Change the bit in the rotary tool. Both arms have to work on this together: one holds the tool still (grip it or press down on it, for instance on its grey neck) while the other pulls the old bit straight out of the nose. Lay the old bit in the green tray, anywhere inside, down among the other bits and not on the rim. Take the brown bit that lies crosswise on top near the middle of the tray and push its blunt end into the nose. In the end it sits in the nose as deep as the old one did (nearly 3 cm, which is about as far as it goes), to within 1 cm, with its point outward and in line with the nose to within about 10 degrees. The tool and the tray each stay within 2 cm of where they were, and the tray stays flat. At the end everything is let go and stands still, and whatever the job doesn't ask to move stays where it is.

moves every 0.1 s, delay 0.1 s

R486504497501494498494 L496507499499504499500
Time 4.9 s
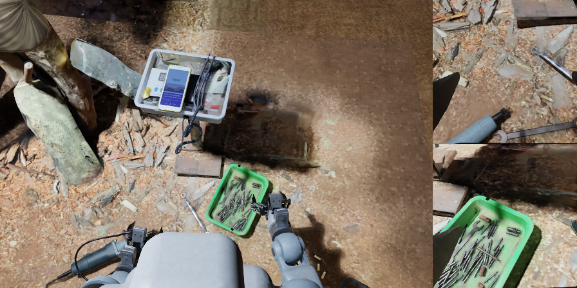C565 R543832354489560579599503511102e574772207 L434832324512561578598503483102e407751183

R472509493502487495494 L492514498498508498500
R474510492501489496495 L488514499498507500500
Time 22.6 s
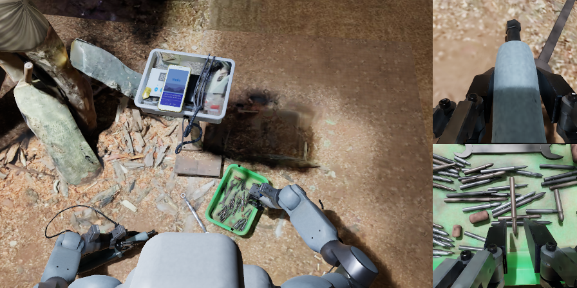C565 R529882359455587522544500590018e592769270 L419884319576562520544474414038e380770248

R497506501
R496505501
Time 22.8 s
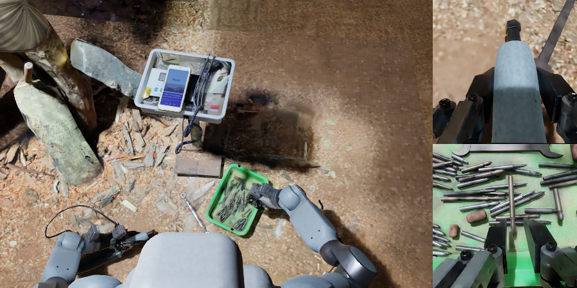C565 R530883359455586522544500590018e592769270 L419884319576562520544474414038e380770248

R496506502
R496506501
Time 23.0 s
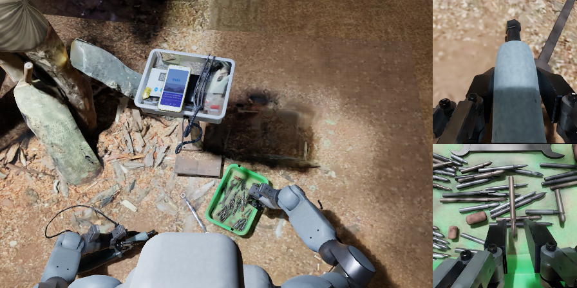C565 R529884359455586522544500590018e591770271 L419884319576562520544474414038e380770248

R496506501
R496506502
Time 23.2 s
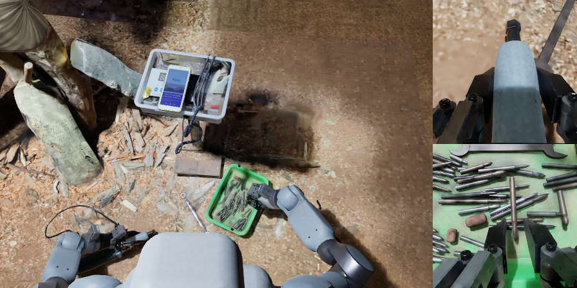C565 R528885359455586522544500590018e590771271 L419884319576562520544474414038e380770248

R495506502
R497503501
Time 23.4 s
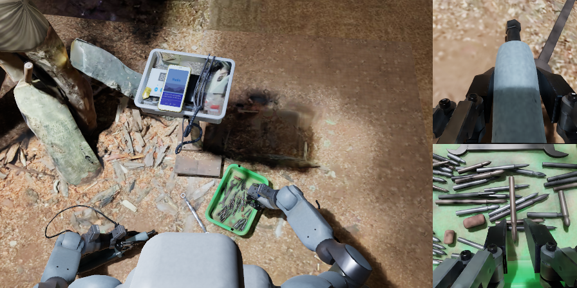C565 R528886360455586522544500590018e589771272 L419884319576562520544474414038e380770248

hold
R499500500500499499482
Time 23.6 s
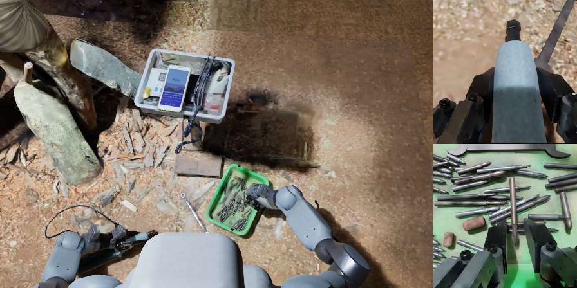C565 R527886360455586522544500590018e588771272 L419884319576562520544474414038e380770248

R499500500500499499482
R499500500500499500490
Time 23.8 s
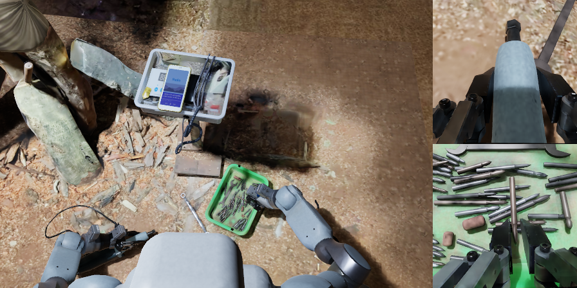C565 R527886360455587522543500590008e588771272 L419884319576562520544474414038e380770248

R499500500
hold
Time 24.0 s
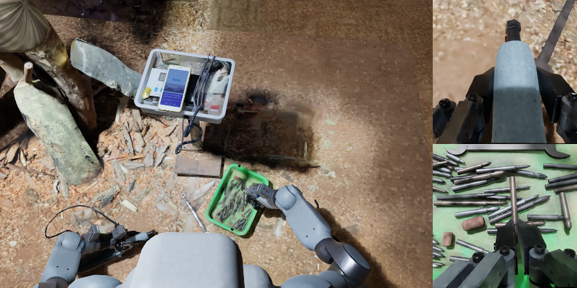C565 R527886360455587522543499590005e588771272 L419884319576562520544474414038e380770248

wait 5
R500479500
R500457500
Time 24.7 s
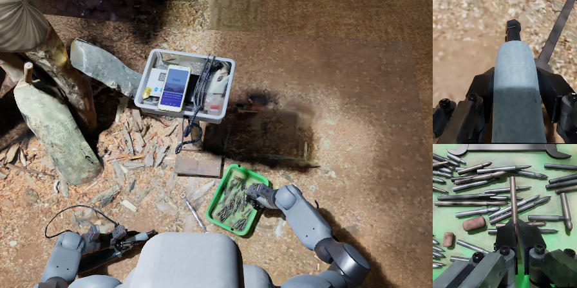C565 R527886360455587522543500590005e588771273 L419884319576562520544474414038e380770248

R486448499504493501496
R472453495508486502496
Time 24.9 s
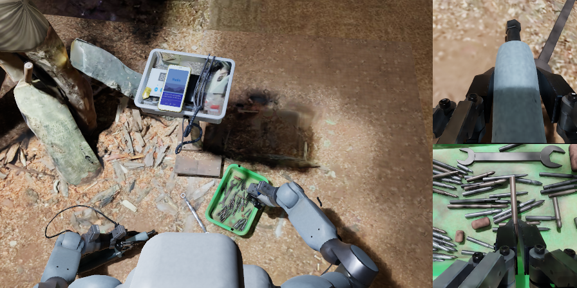C565 R528879359456587521543500590005e592769271 L419884319576562520544474414038e380770248

R463473490508486502496
R463490490506488501496
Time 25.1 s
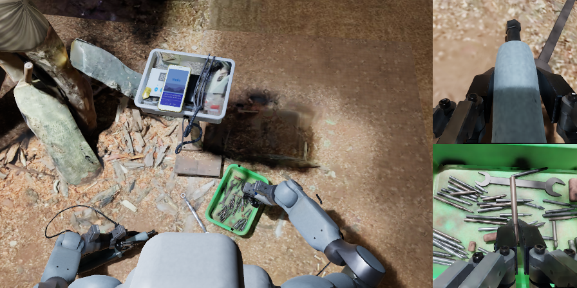C565 R523870359453586521535496594005e596766270 L419884319576562520544474414038e380770248

R463498489505489501496
R462499489505489502496
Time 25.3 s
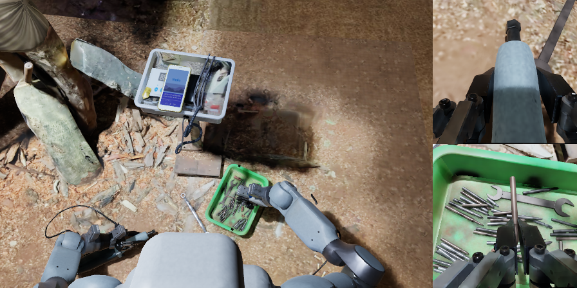C565 R514868356450584521525491596005e595766270 L419884319576562520544474414038e380770248

R464500490506489501496
R465501490506489501496
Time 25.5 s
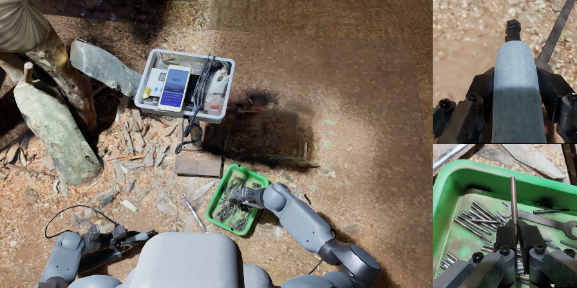C565 R507868354448583520517487598005e593768271 L419884319576562520544474414038e380770248

R464500490506489501496
R464500490505489501496
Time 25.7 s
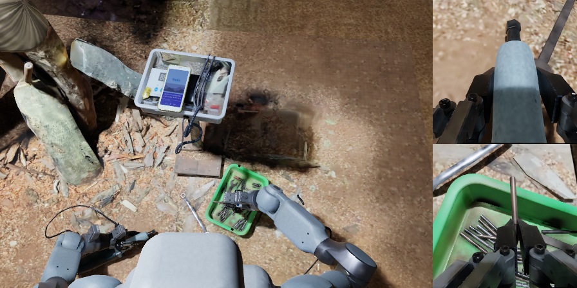C565 R500868352446582519509483598005e591769273 L419884319576562520544474414038e380770248

R463500490505489502496
R464501491506489501496
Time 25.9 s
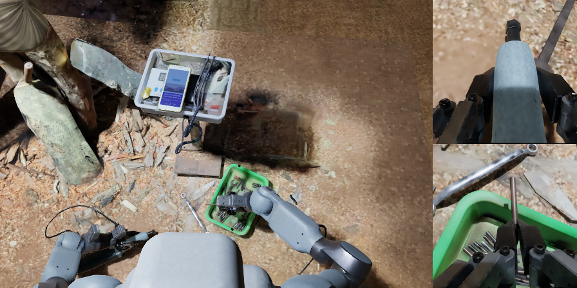C565 R492868350444581518502480598005e589770274 L419884319576562520544474414038e380770248

R466503490506490500496
R465501490505490501496
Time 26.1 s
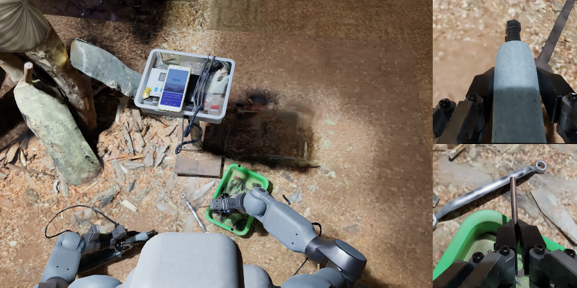C565 R485869348443580517494476597005e586771276 L419884319576562520544474414038e380770248

R465501490505489502496
R466502491506489501496
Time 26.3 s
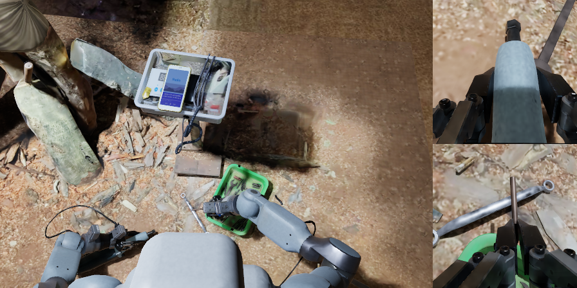C565 R480869347441579515489473596005e584772277 L419884319576562520544474414038e380770248

R466502490505489501496
R465503490505489501496
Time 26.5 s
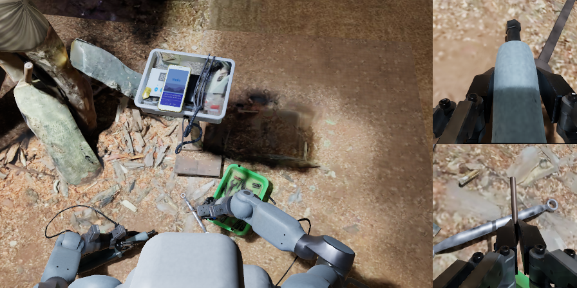C565 R471869344439578513479468592005e580773279 L419884319576562520544474414038e380770248

R466506491506490501496
R467507490505490501496
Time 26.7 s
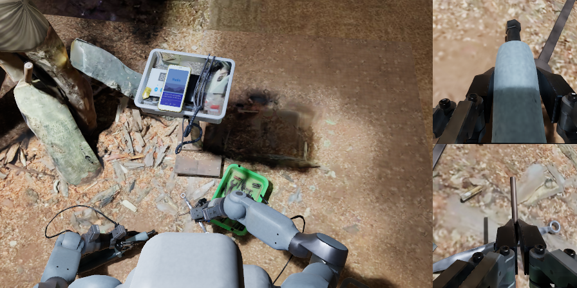C565 R464870342437577512473464589005e576774282 L419884319576562520544474414038e380770248

R470514488504491500496
R473519491504493500496
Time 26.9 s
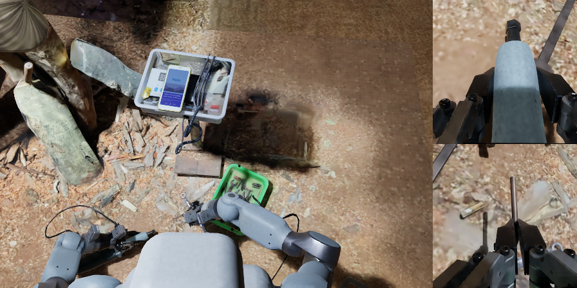C565 R459871340436576510468462587005e573775283 L419884319576562520544474414038e380770248

R476522489503494500496
R488514494501497500496
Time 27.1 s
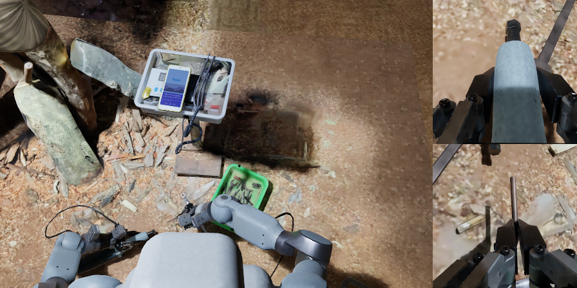C565 R451875338435576509462458583005e566777285 L419884319576562520544474414038e380770248

R492513496
R491515497
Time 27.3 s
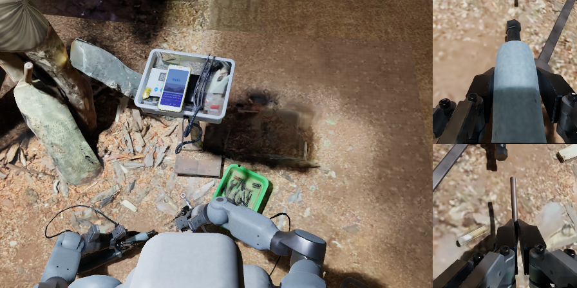C565 R449877337435576508460458582005e564778285 L419884319576562520544474414038e380770248

R488515493
R492513493
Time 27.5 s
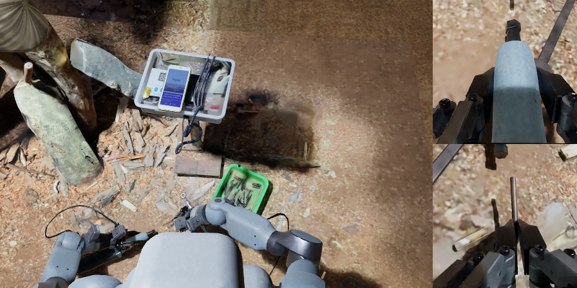C565 R446880337435576508461458582005e560778285 L419884319576562520544474414038e380770248

R495511495
R497506497
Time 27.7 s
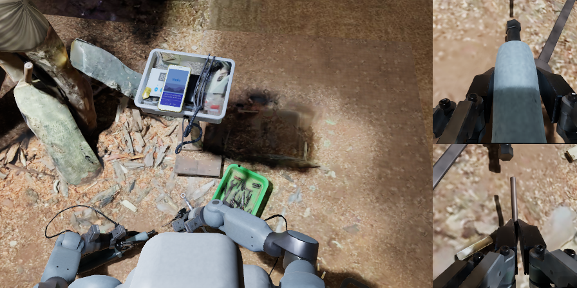C565 R445883336435576508461458582005e558779285 L419884319576562520544474414038e380770248

R496503496
R495502497
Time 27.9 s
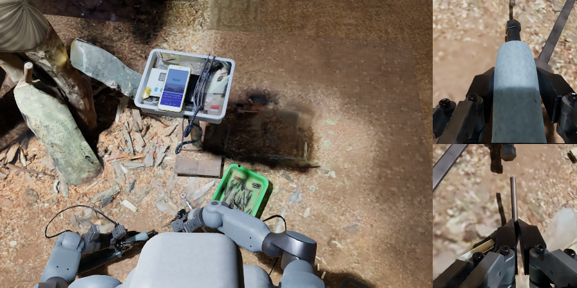C565 R444883335436576508461458582005e557779285 L419884319576562520544474414038e380770248

R492502496
R493503496
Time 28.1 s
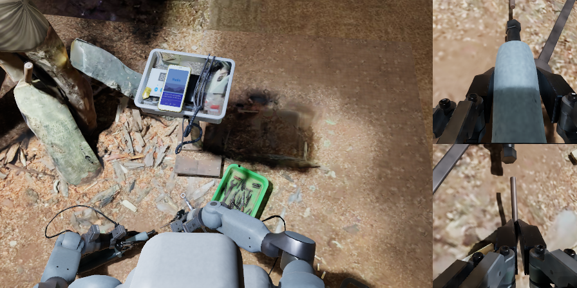C565 R443884334435576508461458582005e556780285 L419884319576562520544474414038e380770248

R494503496
R496502496
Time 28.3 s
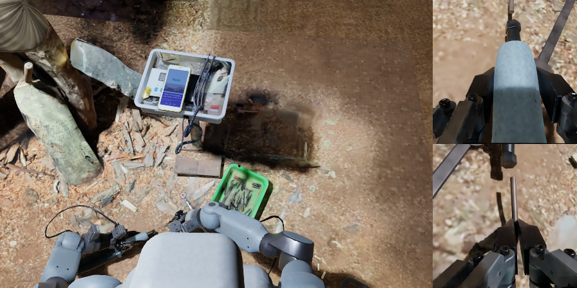C565 R442884334435576508461458582005e555780285 L419884319576562520544474414038e380770248

R498501498
Re501498504
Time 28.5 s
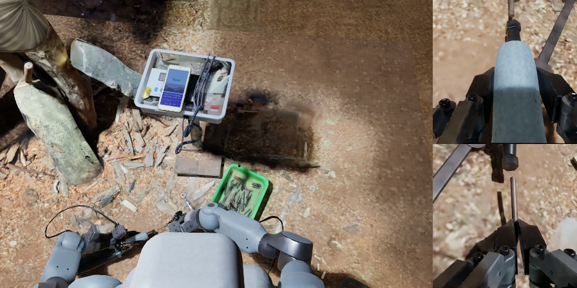C565 R441884333435576508461458582005e555780284 L419884319576562520544474414038e380770248

Re501498504
hold
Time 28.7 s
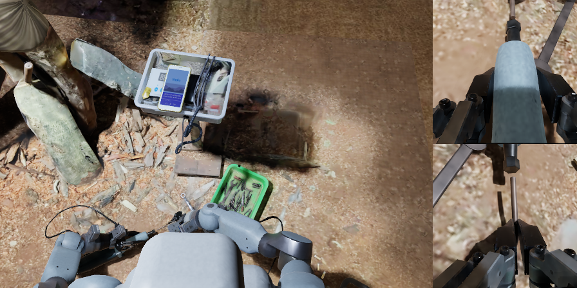C565 R441884333435576508461458582005e555780285 L419884319576562520544474414038e380770248

hold
hold
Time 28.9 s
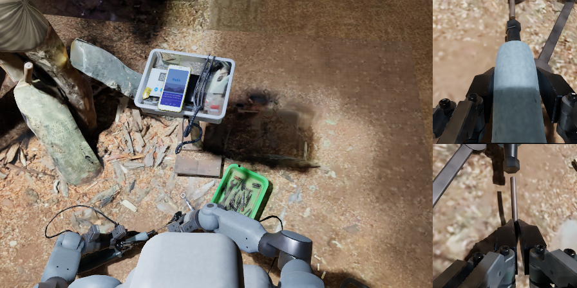C565 R441884333435576508461458582005e555780285 L419884319576562520544474414038e380770248

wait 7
R498500499
R496501497
R494501496
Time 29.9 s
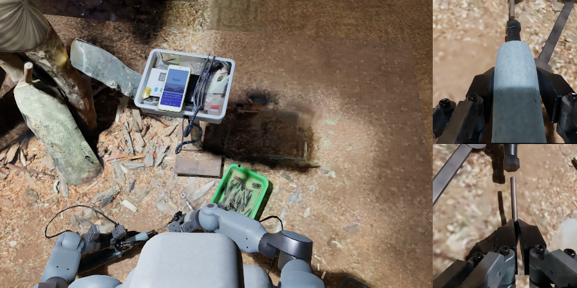C565 R441885333435576508461458582005e555780285 L419884319576562520544474414038e380770248

R493500495
R494500496
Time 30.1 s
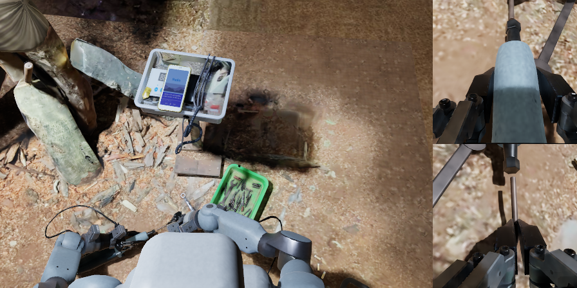C565 R440885333435576508461458582005e554780285 L419884319576562520544474414038e380770248

R494500496
R495500497
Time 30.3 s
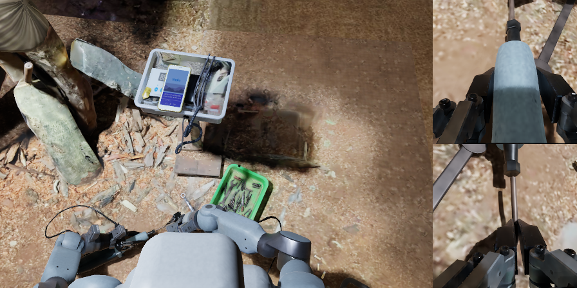C565 R439885332435576508461458582005e554780285 L419884319576562520544474414038e380770248

R497500497
R498500498
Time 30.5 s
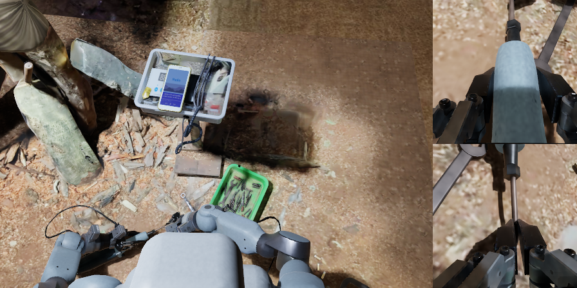C565 R439885332435576508461458582005e553780285 L419884319576562520544474414038e380770248

R498500498
R498500498
R498500498
R499500499
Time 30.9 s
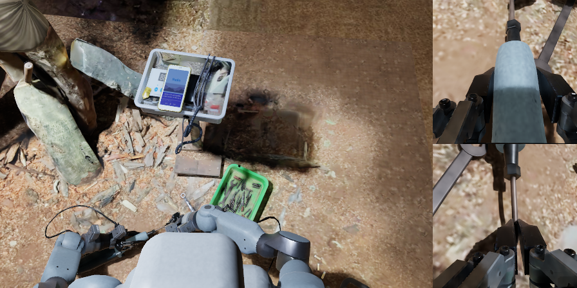C565 R439885332435576508461458582005e553780285 L419884319576562520544474414038e380770248

R499499499
hold
